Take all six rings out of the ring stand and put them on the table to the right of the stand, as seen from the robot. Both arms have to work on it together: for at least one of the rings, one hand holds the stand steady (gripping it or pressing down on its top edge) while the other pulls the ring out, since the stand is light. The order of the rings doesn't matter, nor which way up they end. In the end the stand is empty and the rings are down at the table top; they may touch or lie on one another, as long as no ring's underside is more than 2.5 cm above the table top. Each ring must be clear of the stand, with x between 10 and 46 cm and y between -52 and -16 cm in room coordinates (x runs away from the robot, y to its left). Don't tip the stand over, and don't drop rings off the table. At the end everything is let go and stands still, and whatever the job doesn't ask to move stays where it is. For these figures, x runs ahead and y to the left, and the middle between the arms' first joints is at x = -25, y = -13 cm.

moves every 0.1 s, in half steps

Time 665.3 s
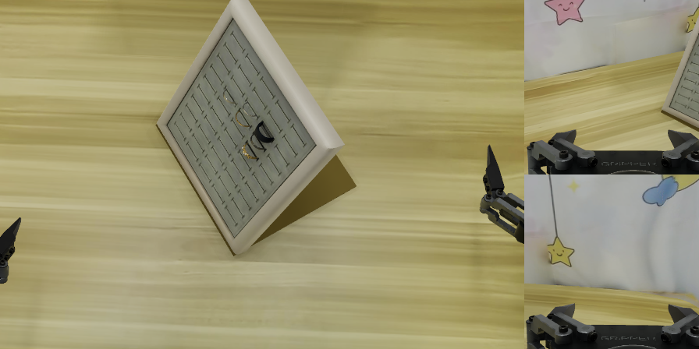C572 R573711331494531595600500507102e586685169 L430708313525556579594504467102e420662163

R487496499497496505460 L513500503508512509460
R476492495495492507460 L528500506514524518460
R475486497495490507460 L540504504514528519460
R472488496496490509477e532494506 L544502505516528519460
R471484496496492509489e532494508 L546502505516528519460
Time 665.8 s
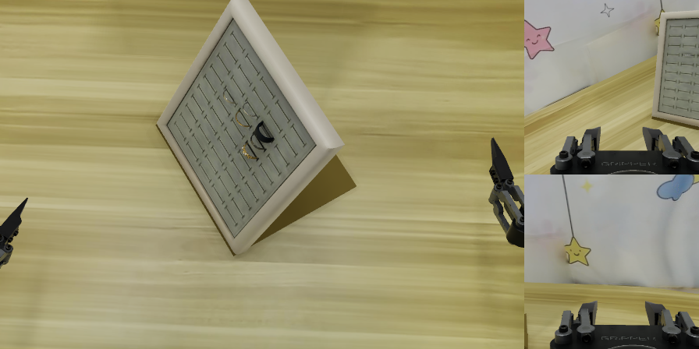C572 R567709330485534593599508513053e589685170 L438707315533549580583525451041e416659164

R466486493493490508500 L546504505514528519468
R462482494495490507500 L546502507514528519483
R462480494495490507500 L547502509516526519493
R458482493494490509500 L545500509518526519500
R460480494496490509500 L547498509516528519500e463496526
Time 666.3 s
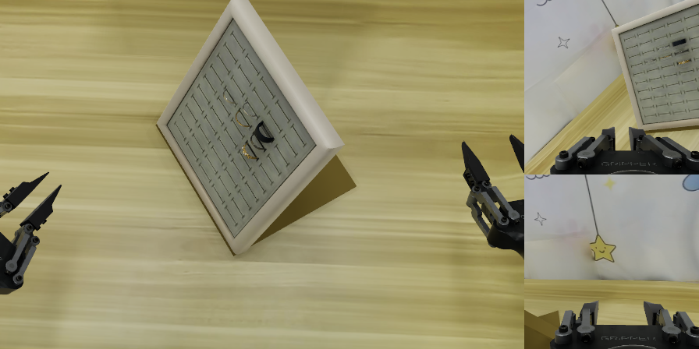C572 R558706328474538589596516521051e592685171 L451707317545545578562547437016e408658168

R460482494496490509500e527498513 L545498509516528519500e460498531
R460482492496490509500e534498515 L545498509518528519500
R460482492495488507500 L543502509516528519500
R460482492494490509500 L545500511516528519500
R460482494496490509500 L545498511516526519500
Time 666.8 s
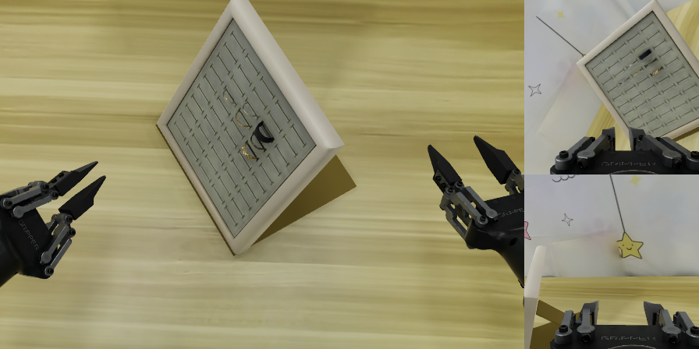C572 R548702326463540584593526528051e597685175 L463706319556542571535566434016e399659178

R460482492496490509500e537498523 L545498509516526519500
R460484492494490509500e549494527 L547498509518528519500
R460484492495488507500 L545498511519528521500
R460484494495490507500 L543500511517528521500
R460486494496490509500e535500531 L545498511516528519500
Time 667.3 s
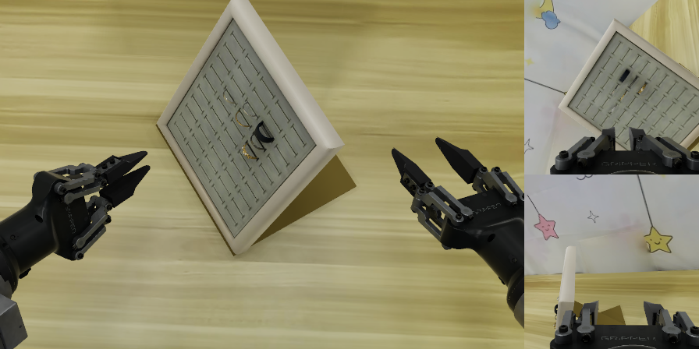C572 R538699324453541578587535534051e603686181 L475705322565542563505580441016e390661190

R458484496496490509500e547496537 L545500509518528519500
R460490496495490507500 L545502509518528519500
R460488496494490509500 L545502511516528519500
R465488497494490509500e535500540 L541502512516526519500
R480492500497494505500e551486536 L526502507511516512500
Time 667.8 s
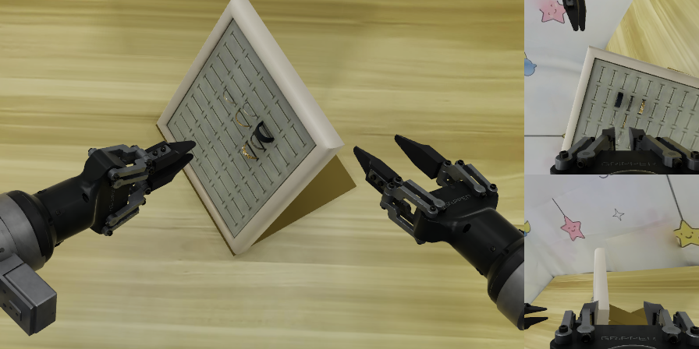C572 R528695323443540572581544539051e610686189 L486705324572545553479587456016e384663206

R488502501498494500500 L521504504508514511500
R486500501496494503500 L522506506508514511500
R488500501497496505500e539486529 L520502508508514511500
R490498502e550476532 L517504505506512509500
R494506499498496498500 L509502502503506505500
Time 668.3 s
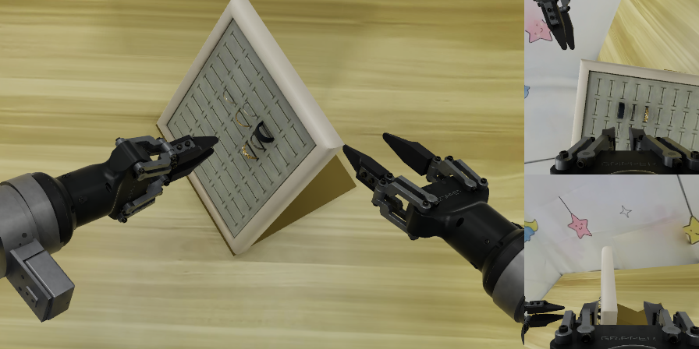C572 R526695323440539570578547541051e619683195 L491706325574547549467588464016e382664214

R492502500498496502500 L507504503503508505500
R492502500498496502500e534480528 L511504502506512509500
R488502501496496503500e544474536 L509504506508512511500
R490502500496494501500 L511504504508512511500
R492500500 L507506503506510507500
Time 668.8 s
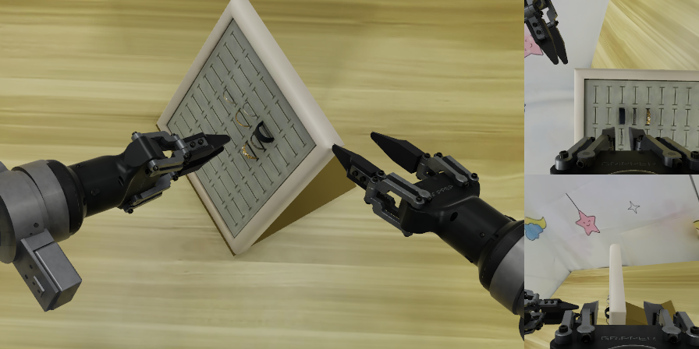C572 R523694323436539566575550543051e625680201 L494706326575550544458587473016e381664219

Re522484516 L502504502503504504500
Re521482514 L498504502
R500504500
hold
hold
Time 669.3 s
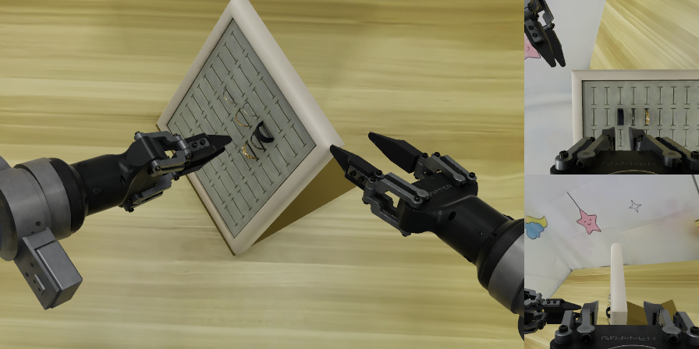C572 R523694323436539566575550543051e627679204 L494707326575550544457586474016e381665220

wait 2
R481510516500500502500 L511506506
R467518527 L520512510
R470514523e496516542 L516512509
R476510521500500502500e509504543 L509512506
R480512521 L508510507
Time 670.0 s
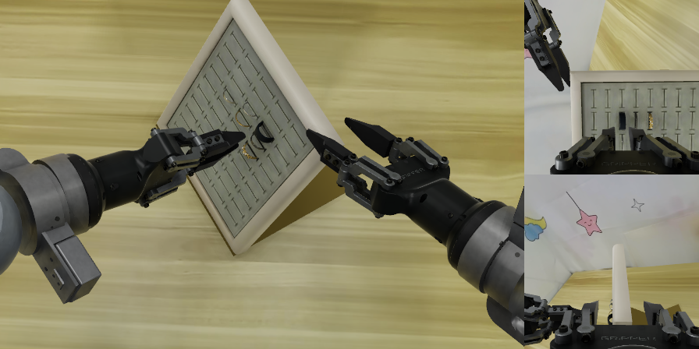C572 R517697329436538566575551543051e625683211 L497709328575550544457587475016e383668223

R481514518 L507508505
R483508516 L505506505
R486506513502500502500e508498527 L505508505
R489504508e516490525 L503506504
R493510506500500498485 L505506503
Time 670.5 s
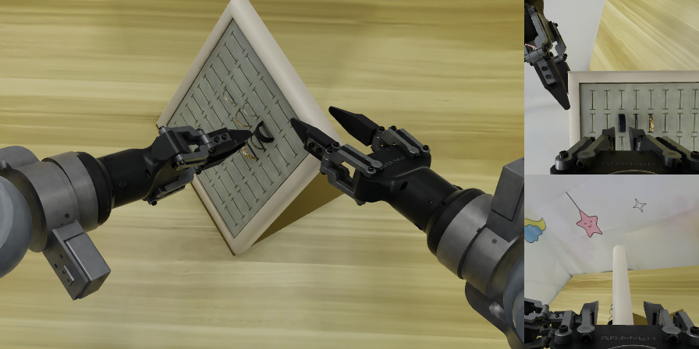C572 R513699332436537567574551543049e625684217 L499710329575550544457587475016e385671224

R491506508498500500485 L507506505
R489504508500500500490 L507508505
R491504508e506496521 L505508505
R493504504e512490520 L503506504
R498504502500498500463
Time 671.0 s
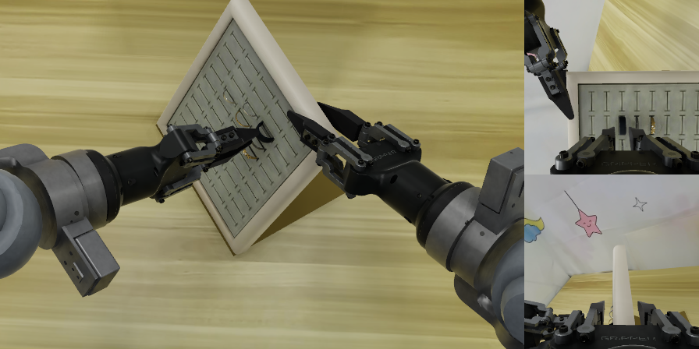C572 R511700334436537567574551543032e625685220 L501711330575550544457587475016e386673225

R500502500498500500463
R502500502500500500475
R500498500500500500485
R500498500500500500485
R500498500500500500485
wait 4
L505506503
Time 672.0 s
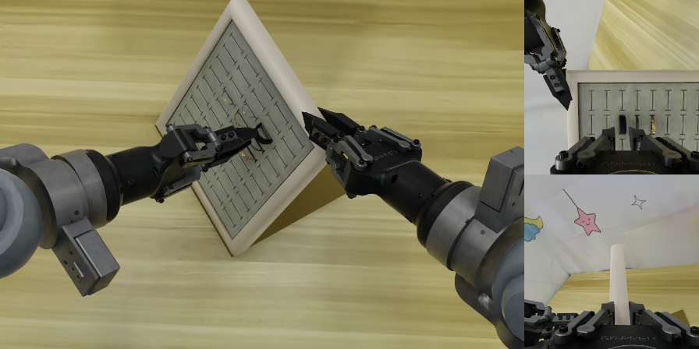C572 R512701334436538567575551543016e625684221 L501711330575550544457586474016e387673225

L511510506
L511510506
L509508506
L505504503498500500484
L502502500498500500484
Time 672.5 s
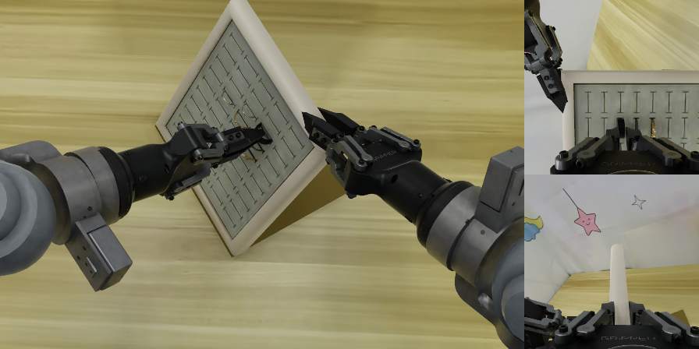C572 R512701334436538567575551543016e625684221 L503713331574551544457586474008e389676226

L500498500500500500492
L500498500500500500494
L500498500500500500494
L500498500502500500494
L495496497
L490492492
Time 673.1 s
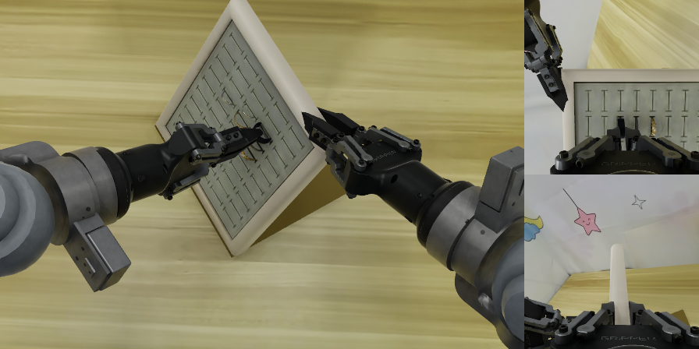C572 R512701334436538567575551543016e625684221 L502713331574551544457586474007e388675226

L483488489
L481486486
L487492484
L495498485
L497500486
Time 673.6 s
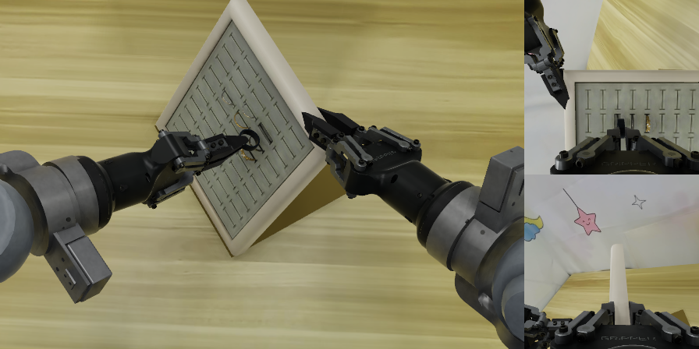C572 R512701334436538567575551543016e625684221 L498711328574550544457586474007e385671223

L495500487
L495500487
L498500488
L499500494
hold
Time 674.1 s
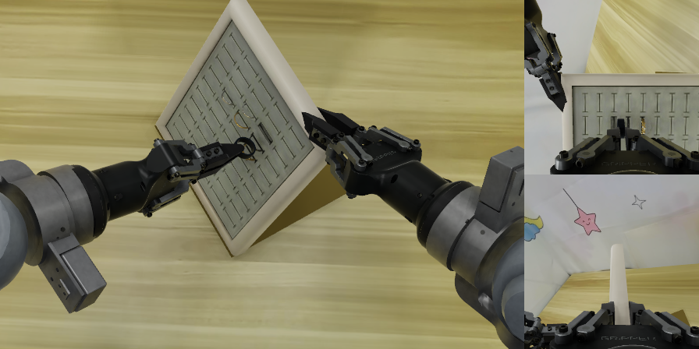C572 R512701334436538567575551543016e625684221 L497711326574550544457586474007e384668220

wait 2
L506496468498500502494
L510492441497498505494
L514490448
L520496451498498502494
L523506444
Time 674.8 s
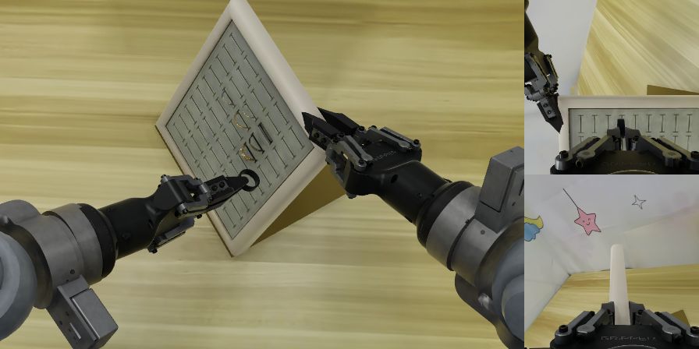C572 R512701334436538567575551543016e625684221 L499711315571554545454584472007e383666215

L536504429498498500494
L546514445498498500494
L558522455496498501494
L556526464496498503494
L561526479498498500494
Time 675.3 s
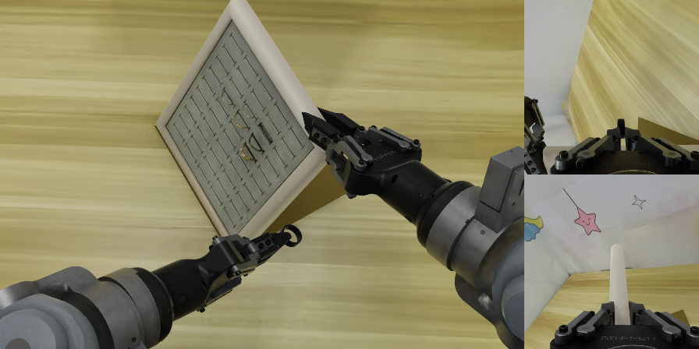C572 R512701334436538567575551543016e625684221 L511717303569556546453583469007e390673209

L566530494498496500494
L564536501496496503494
L561536510
L561536518496498503494
L558538523497496505494
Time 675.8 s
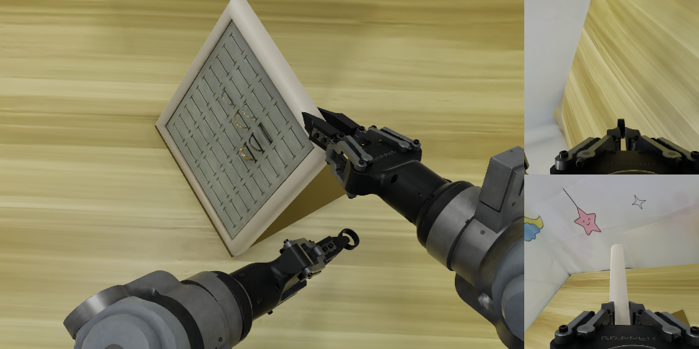C572 R512701334436538567575551543016e625684221 L527725306566559547452581467007e407690213

L559534526
L557538529496496503494
L554538532497496505494
L556534531496496503494
L553536536
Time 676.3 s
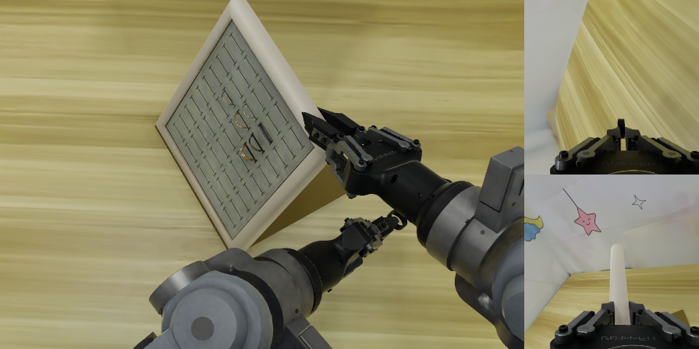C572 R512701334436538567575551543016e625684221 L541733313563561547451579464007e424700221

L554536536497496505494
L551538538497496505494
L553534536498498502494e543516556
L540536535499498504494e529510559
L530524524
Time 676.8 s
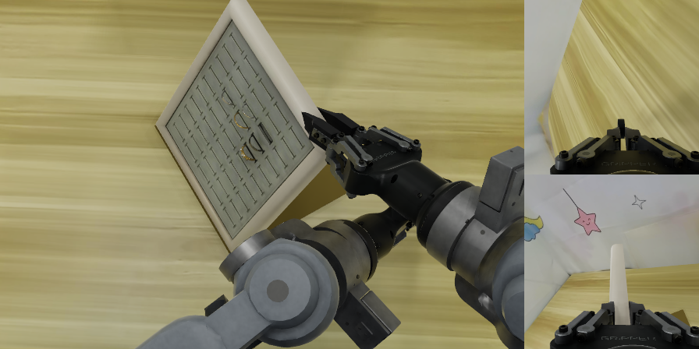C572 R512701334436538567575551543016e625684221 L553741322560564548449577461007e435705232

L526520519
L522518518
L520516516e502498540
L517514515e495496544
L511512514
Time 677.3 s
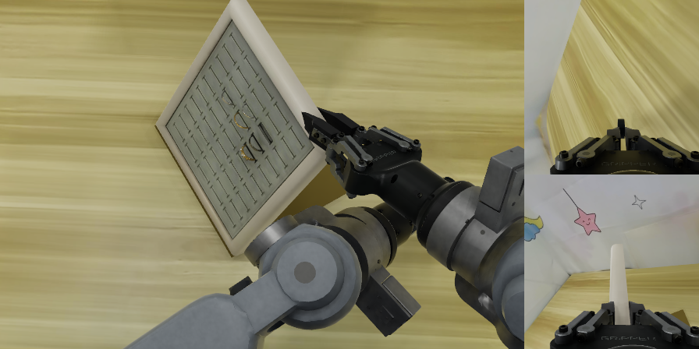C572 R512701334436538567575551543016e625684221 L558745326560564548449577461007e438705239

L508510507
L509508506
L510506508e494496532
L509508506e491494537
L506510509
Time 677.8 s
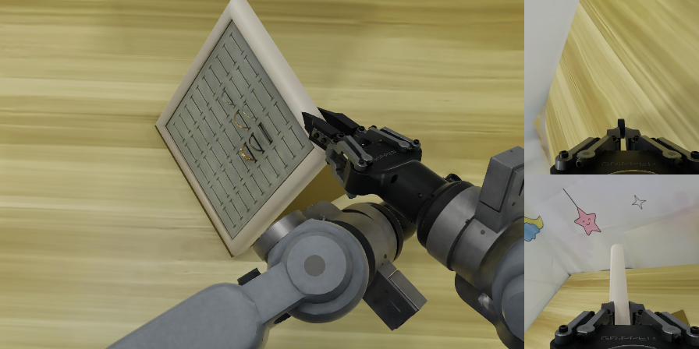C572 R512701334436538567575551543016e625684221 L560747328560564548449577461007e437705243

L505508505
L505502503500498500514
L504500501500498500510e499498513
L504500499500500500507e497498513
hold
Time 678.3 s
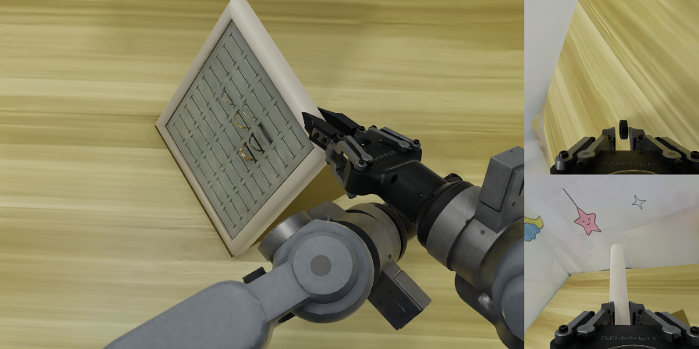C572 R512701334436538567575551543016e625684221 L561747328560564548449577461016e437704245

hold
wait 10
L488496492
L478492484
L467476470500502498500
L460460464501504496500
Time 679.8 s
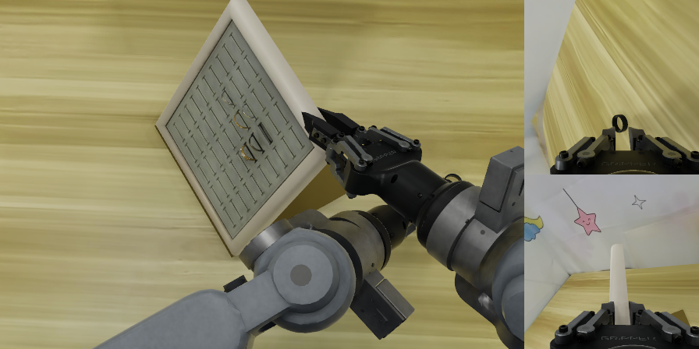C572 R512701334436538567575551543016e625684221 L555745325560564548449577461016e431703243

L453454461503504495500e432480478
L453458459503504495500e432476476
L455460460501504496500
L453462461501504496500
L449460464503504495500
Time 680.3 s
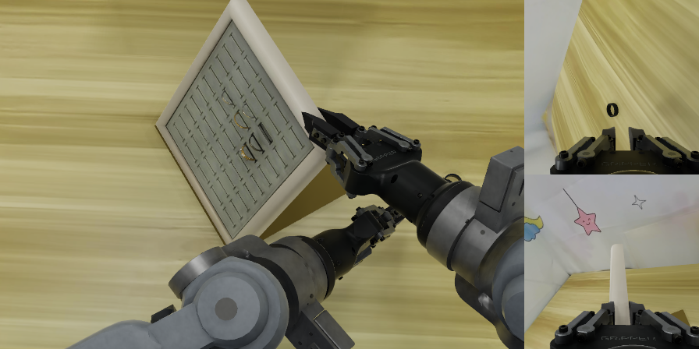C572 R512701334436538567575551543016e625684221 L542736315563561547450579464016e414696237

L449464464
L448462466501502496500
L446460468503504495500
L447464470503504495500
L446462475
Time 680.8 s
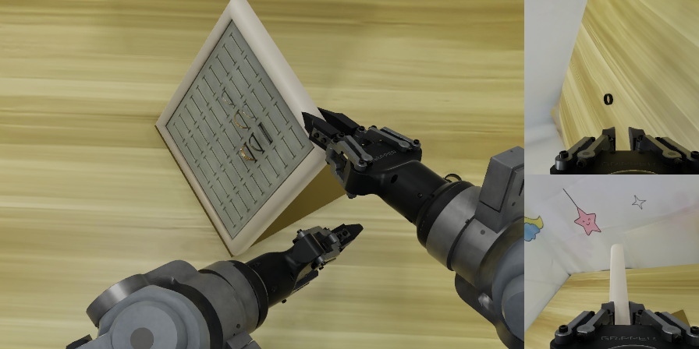C572 R512701334436538567575551543016e625684221 L527728308566558547452581466016e397684230

L442462477502504498500
L445462481504504497500
L443462492502504498500
L443462500501504496500
L442462508504504497500e447414493
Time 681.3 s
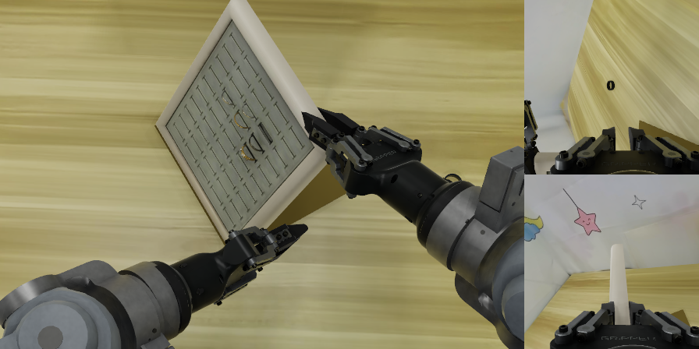C572 R512701334436538567575551543016e625684221 L512719306569556546454583469016e381665228

L449472521502504498500e461430500
L453472540
L453480549504502499500
L466492550504504499500
L475502548
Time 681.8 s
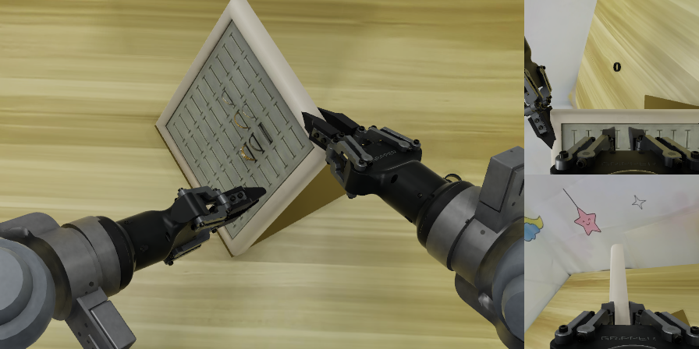C572 R512701334436538567575551543016e625684221 L502714316572554544455584472016e375652230

L481500547502500498500
L485500538
L489500527
L494502522502502500500
L497504517
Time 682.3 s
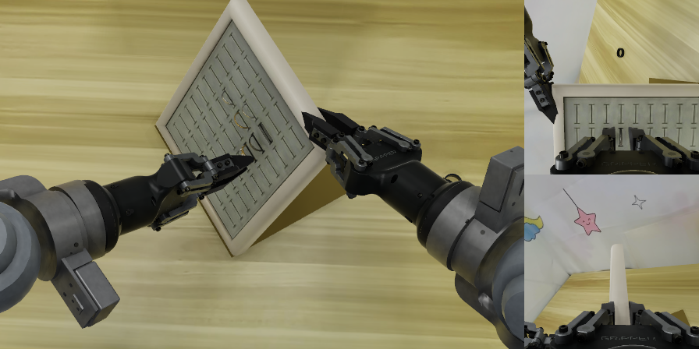C572 R512701334436538567575551543016e625684221 L499714324573552544455585473016e375654232

L495504517
L497502513500502498500
L496504511
L497504513
L499502513502502498500
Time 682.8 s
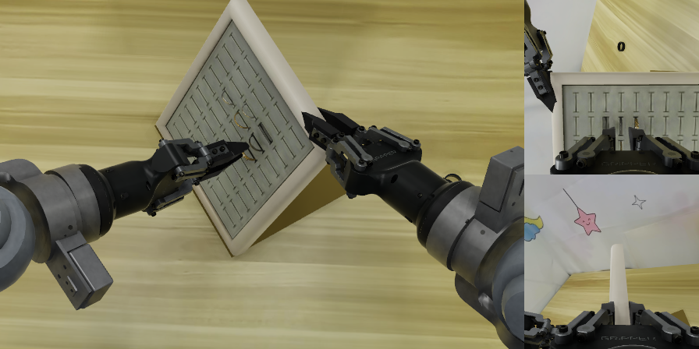C572 R512701334436538567575551543016e625684221 L498715327574551544456586474016e376656233

L500504508
L499504504
hold
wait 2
L509504502
L516508507
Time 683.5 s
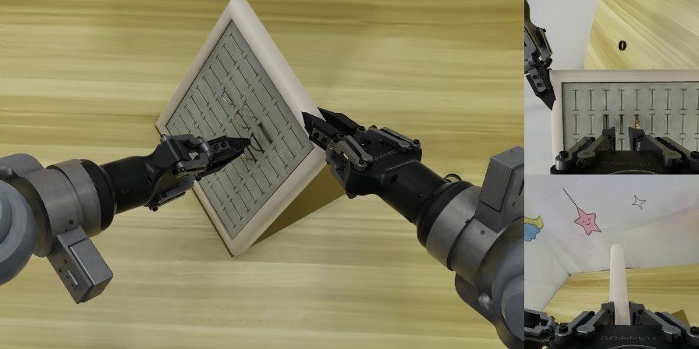C572 R512701334436538567575551543016e625684221 L499716329575550544456586474016e377658233

L516510507
L511508506
L505506503500500500484
L500504500500500500484
L500502498500500500492
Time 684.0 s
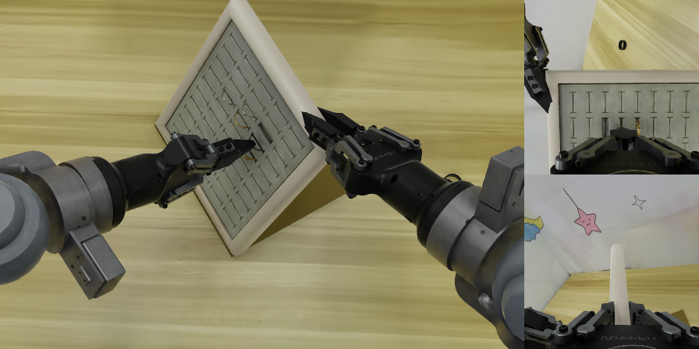C572 R512701334436538567575551543016e625684221 L501717330575550544456586474001e379661234

hold
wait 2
L495496495
L488492492
L481488490
L481488488
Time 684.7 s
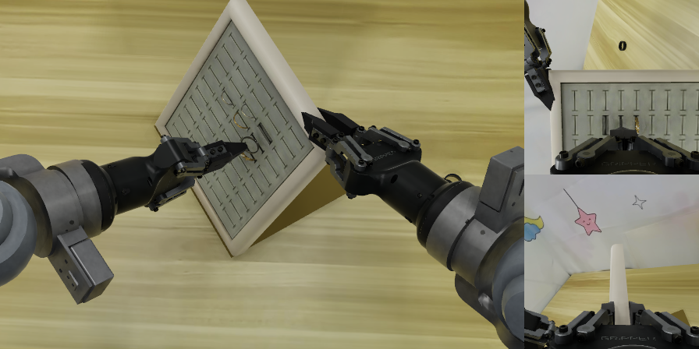C572 R511701334436538566574551543016e625684221 L498715328575550544457586474001e377657233

L485494487
L493498487
L496500489
L496500489
L494502489
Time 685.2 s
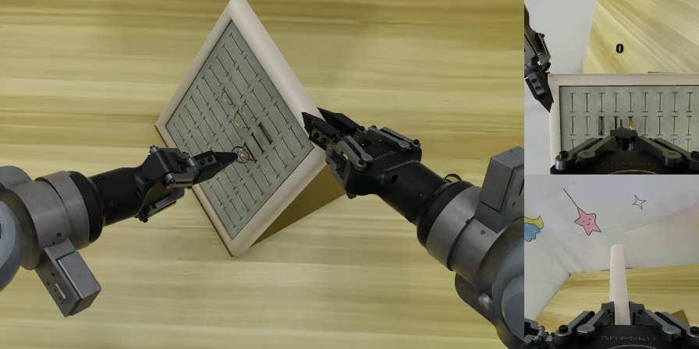C572 R512701334436538567574551543016e625684221 L496715325575550543457586474001e374652232

L496502491
L497500496
hold
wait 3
L506494472498500502499
L514488442497498505499
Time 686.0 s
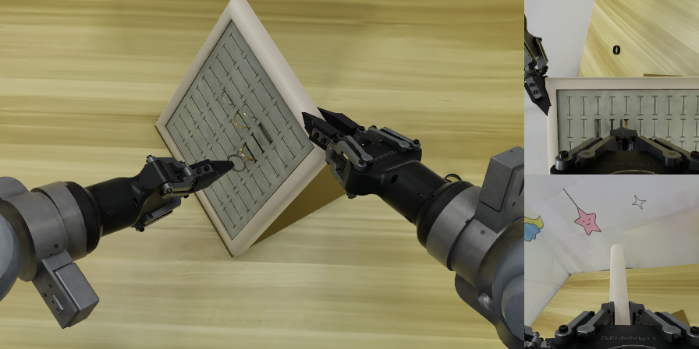C572 R512701334436538567574551543016e625684221 L495715322573552544456586473001e373649232

L518488447
L526494448
L527502445498500502499
L538502429496502503499
L549508443496500503499
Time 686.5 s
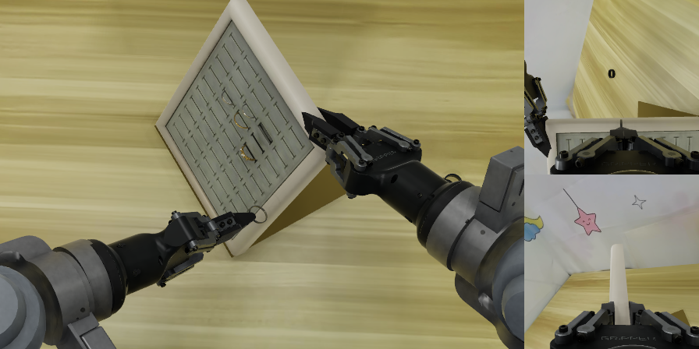C572 R512701334436538567574551543016e625684221 L502715308571555543453584472001e373648229

L560516453
L562516463498500500499
L563522479
L568524492498500502499e565606486
L565530499e570602491
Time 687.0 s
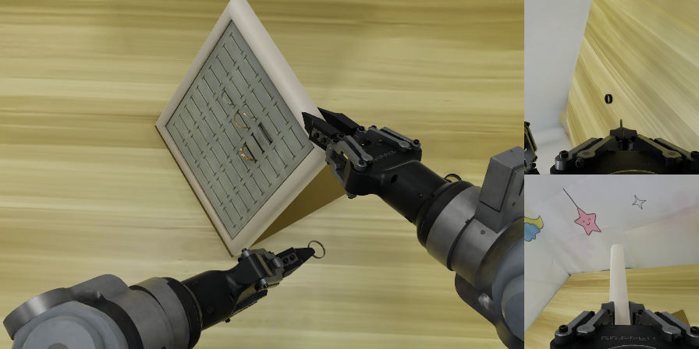C572 R512701334436538567574551543016e625684221 L518721301570557543451582471001e385671225

L564532505496498503499
L564536513
L563532519498500502499
L560536522497500505499
L559536526
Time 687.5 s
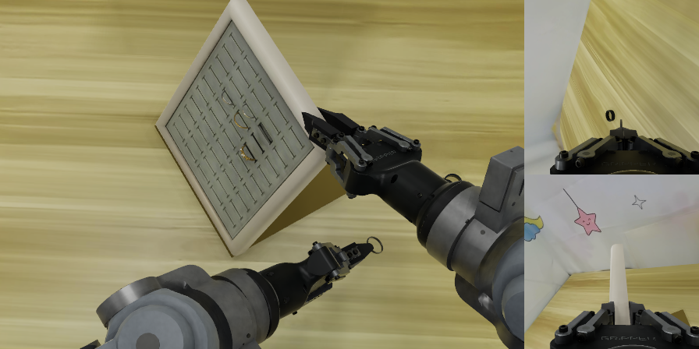C572 R512701334436538567575551543016e625684221 L534728305568559542449580469001e403689228

L559536526499498504499
L557540529497498507499
L560536530
L556536533
L554540532497500505499
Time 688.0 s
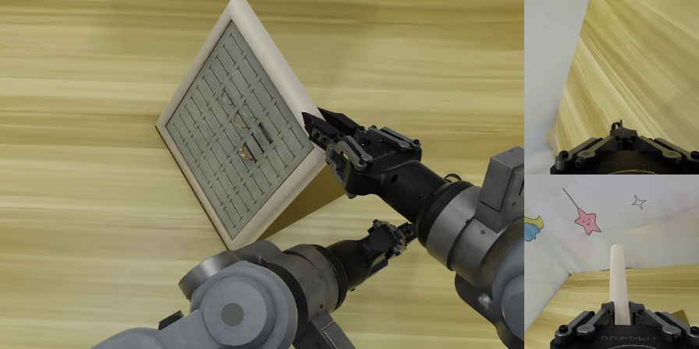C572 R512701334436538567575551543016e625684221 L549737312566562542448579467001e420699235

L552540532497500507499
L546534533
L531528520
L524524517
L524520515
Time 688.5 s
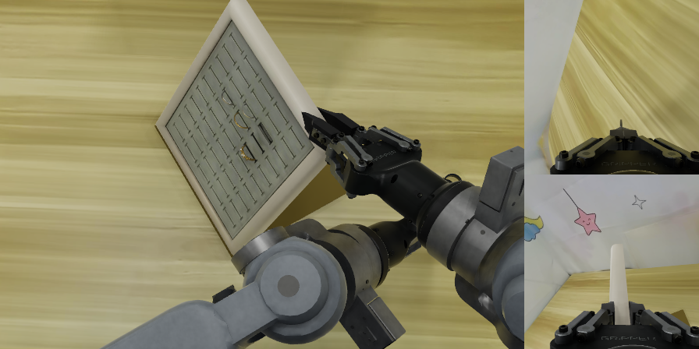C572 R512701334436538567575551543016e625684221 L558743318565563542446577466001e431703241

L522518516
L517516513
L514512509
L511508506e503496526
L509506506e500496529
